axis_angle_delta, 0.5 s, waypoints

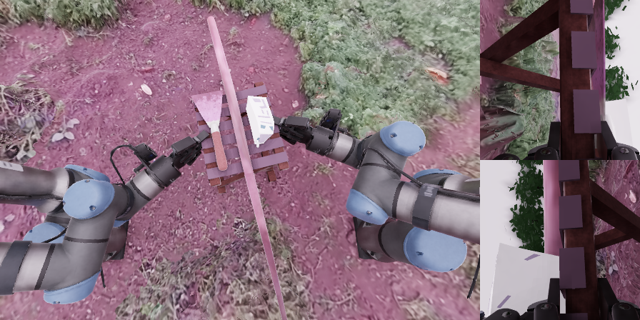R 335 -93 225, 40 92 -1, 0 0 -100, 27. L 289 104 224, 68 -73 0, 0 -1 100, 27. Camera 74 3 750, 27 0 -96, 0 -100 0

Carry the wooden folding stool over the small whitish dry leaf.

right position: 0.2 -0.1 3.3; rotation: 0.78 -0.33 -0.54 0.6; gripper: 0.0
left position: 0.1 0.1 3.0; rotation: -0.52 0.01 0.85 0.1; gripper: 0.0
